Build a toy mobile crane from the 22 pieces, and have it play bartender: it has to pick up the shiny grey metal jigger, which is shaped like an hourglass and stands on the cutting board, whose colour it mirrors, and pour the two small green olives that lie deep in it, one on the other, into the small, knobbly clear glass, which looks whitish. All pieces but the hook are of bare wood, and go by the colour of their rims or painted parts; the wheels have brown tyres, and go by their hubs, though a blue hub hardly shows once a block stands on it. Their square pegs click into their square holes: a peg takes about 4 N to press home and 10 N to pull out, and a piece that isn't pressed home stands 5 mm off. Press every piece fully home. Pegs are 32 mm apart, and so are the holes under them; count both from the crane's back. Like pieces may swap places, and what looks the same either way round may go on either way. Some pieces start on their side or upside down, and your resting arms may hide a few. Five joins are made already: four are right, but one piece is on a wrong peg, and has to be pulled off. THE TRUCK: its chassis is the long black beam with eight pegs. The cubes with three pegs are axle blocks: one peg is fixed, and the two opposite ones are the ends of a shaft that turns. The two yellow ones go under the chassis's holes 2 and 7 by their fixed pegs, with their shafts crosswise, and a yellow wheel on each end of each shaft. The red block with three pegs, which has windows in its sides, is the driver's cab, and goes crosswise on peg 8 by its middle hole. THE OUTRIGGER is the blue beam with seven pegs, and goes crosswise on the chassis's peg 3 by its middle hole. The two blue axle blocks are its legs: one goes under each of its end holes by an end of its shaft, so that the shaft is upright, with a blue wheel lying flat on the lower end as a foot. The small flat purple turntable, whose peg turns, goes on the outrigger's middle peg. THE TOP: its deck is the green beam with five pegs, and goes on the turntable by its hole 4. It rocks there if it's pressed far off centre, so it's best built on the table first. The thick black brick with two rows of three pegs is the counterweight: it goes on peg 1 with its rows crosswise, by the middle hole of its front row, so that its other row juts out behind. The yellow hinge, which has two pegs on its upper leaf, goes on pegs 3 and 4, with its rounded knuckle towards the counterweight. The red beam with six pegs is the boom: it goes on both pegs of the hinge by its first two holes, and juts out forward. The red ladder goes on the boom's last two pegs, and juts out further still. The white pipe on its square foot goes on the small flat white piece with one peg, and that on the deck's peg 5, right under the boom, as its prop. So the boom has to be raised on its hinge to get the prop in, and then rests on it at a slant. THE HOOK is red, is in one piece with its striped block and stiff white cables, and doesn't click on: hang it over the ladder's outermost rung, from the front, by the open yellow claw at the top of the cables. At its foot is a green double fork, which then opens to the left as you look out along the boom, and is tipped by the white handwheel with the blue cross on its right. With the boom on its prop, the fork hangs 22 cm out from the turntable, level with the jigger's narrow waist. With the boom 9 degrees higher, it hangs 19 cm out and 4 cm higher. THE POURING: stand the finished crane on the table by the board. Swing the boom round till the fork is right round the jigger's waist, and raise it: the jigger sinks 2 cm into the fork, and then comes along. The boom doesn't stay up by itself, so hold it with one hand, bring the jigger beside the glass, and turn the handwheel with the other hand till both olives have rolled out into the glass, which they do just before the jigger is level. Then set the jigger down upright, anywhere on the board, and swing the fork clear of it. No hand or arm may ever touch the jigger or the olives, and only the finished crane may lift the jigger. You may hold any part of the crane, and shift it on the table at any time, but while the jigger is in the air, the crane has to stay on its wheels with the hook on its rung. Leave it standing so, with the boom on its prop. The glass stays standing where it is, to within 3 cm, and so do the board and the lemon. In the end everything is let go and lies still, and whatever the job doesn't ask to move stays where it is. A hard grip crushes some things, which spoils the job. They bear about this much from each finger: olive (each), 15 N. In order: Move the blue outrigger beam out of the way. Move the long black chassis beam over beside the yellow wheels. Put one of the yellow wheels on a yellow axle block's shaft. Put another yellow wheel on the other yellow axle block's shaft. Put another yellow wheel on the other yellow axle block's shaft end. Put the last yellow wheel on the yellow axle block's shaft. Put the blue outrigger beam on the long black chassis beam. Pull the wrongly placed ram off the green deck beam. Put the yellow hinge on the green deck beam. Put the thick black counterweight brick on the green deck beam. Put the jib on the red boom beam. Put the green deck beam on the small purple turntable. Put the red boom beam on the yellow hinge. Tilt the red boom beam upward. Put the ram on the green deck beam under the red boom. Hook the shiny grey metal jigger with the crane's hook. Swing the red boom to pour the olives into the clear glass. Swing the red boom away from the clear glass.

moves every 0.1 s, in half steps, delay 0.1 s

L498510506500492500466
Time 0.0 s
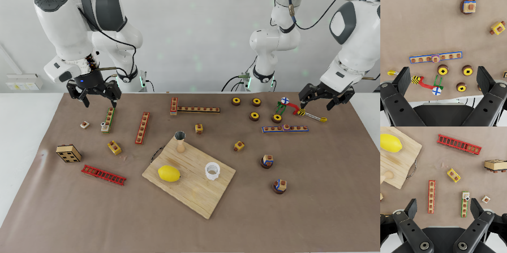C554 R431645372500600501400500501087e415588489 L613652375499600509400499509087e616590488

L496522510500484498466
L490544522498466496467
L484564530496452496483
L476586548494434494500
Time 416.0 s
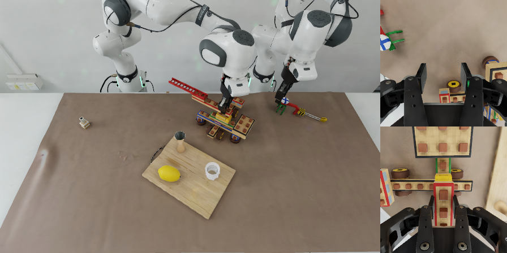C554 R542686403498600504446502416031e448604472 L600675409501600501436501423049e634590523

R500506500
R500506500
R500504500
R500502500
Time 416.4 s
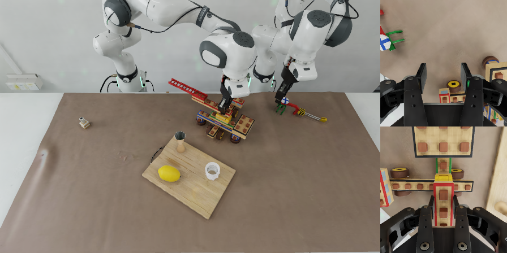C554 R542688404497600504446502416031e448604471 L600675409501600501436501423049e634590523

R500502498
hold
R502500498
R502500498
hold
R502500498
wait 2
R502500498
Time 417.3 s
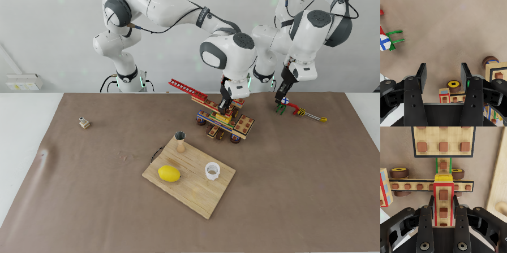C554 R542688403497600504446502416031e448605471 L600675409501600501436501423049e634590523

R500500500
R500502500
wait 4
R498502500
hold
hold
hold
R498504500
R498504500
R498506500
R498506500
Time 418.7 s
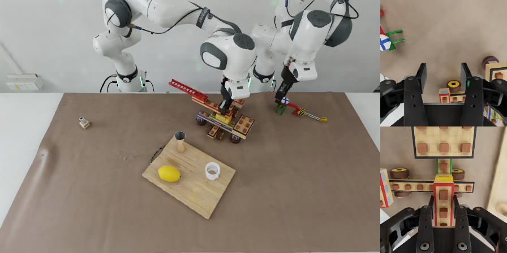C554 R543689403497600505446502416031e448605471 L600675409501600501436501423049e634590523

R498508500
R498508500
R498508500
R498508500
R498508500
R496506500
R496504500
hold
R496498500
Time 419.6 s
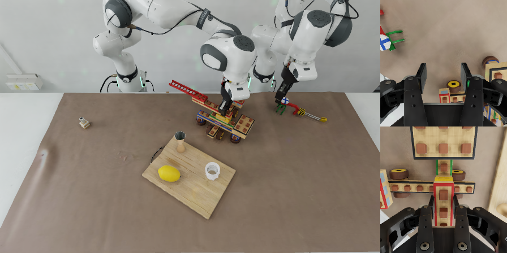C554 R543690403497600505446503416031e449605471 L600675409501600501436501423049e634590523

R496498500
R496498500
R496498500
R496498500
R496498500
R496498500
R496498502
R496498502
R498498502
R498498502
hold
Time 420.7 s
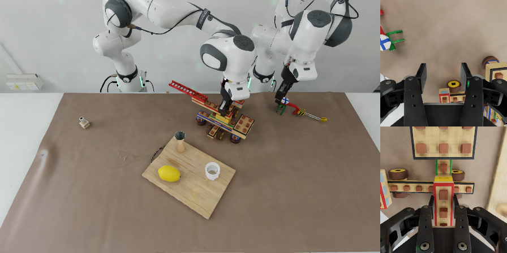C554 R543690403497600504447502415031e448605471 L600675409501600501436501423049e634590523

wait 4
R498510502502500502490
R496520504
R496530506504500504490
R494540508504500506490
R492548508506500506490
R490558510506500506490
R490556510506500506490
R490554508506500506490
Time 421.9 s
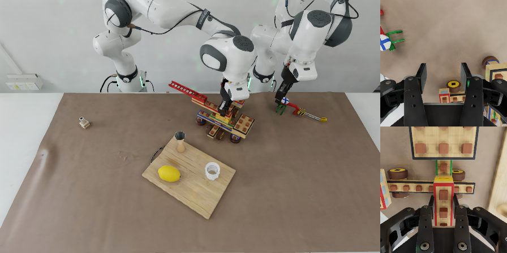C554 R542691404497600504447502415031e448605471 L600675409501600501436501423049e634590523

R490548508506500508490
R490548508506500508490
R492536506506500506490
R496522504504502504490
R498514502502502502490
R500504500
R500504500
R500504500
R500504500
R500504500
R500504500
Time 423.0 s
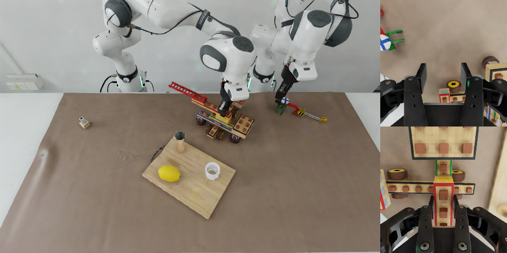C554 R542691404497600504446502416031e448605471 L600675409501600501436501423049e634590523

R500504500
R500504500
R500504500
R500504500
R502504500
R502504498
R504504498
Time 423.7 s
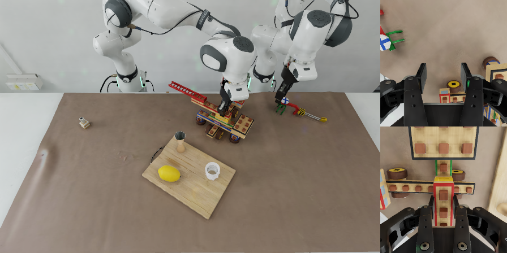C554 R542691404496600505446502416031e448605471 L600675409501600501436501423049e634590523

R504504500
R504504500
R504504500
R502504500
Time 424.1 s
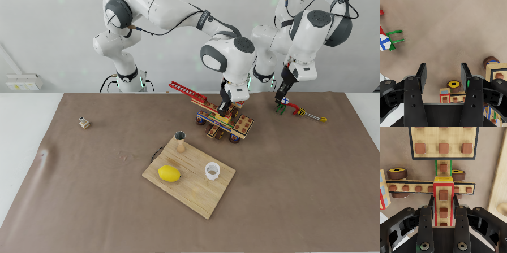C554 R542691404496600505446502416031e449606470 L600675409501600501436501423049e634590523

R502504500
R502504500500498498518
R502504500500498498518
R502504500500498498518
R502502500498498498513
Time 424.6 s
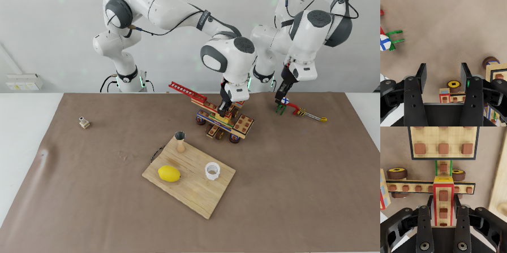C554 R542693404495600506446502416049e449606470 L600675409501600501436501423049e634590523

R504494498
R504486496
R504486498
R500486500
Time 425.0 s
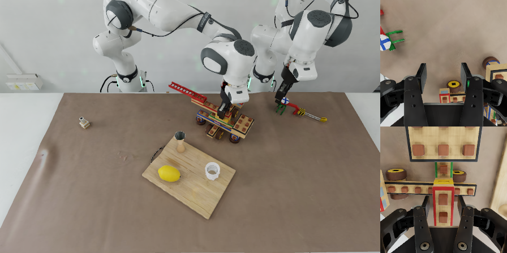C554 R543694403496600505446502416049e449606470 L600675409501600501436501423049e634590523

R498488502
R496490502
R494494502
R494484502
